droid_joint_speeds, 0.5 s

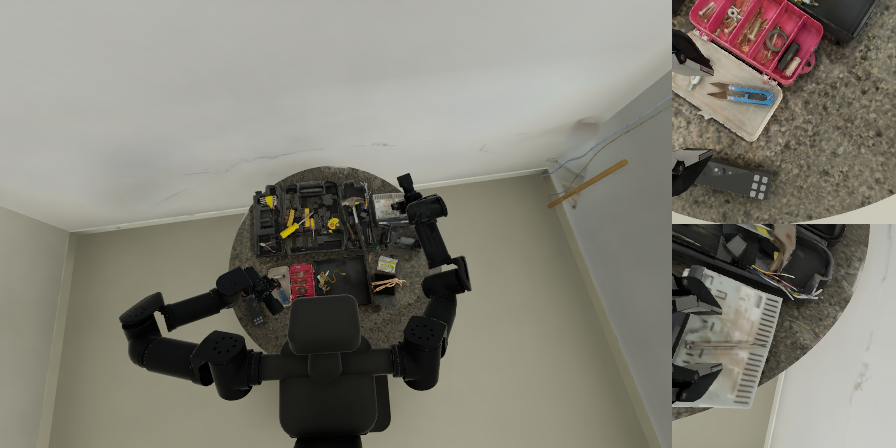R joints -40 -30 28 -70 -24 68 19, 585 -324 133, 43 14 -89, 31 -95 0, 48. L joints -43 73 -89 -129 -33 9 -66, 238 239 115, -7 -5 -100, -60 80 0, 69. Camera 71 -38 1400, 33 0 -95, -5 -100 -1

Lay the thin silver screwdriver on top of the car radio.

[0.13, -0.06, -0.13, -0.29, -0.07, 0.18, -0.08, 0.35, 0.00, 0.00, 0.00, 0.00, 0.00, 0.00, 0.00, 0.34]
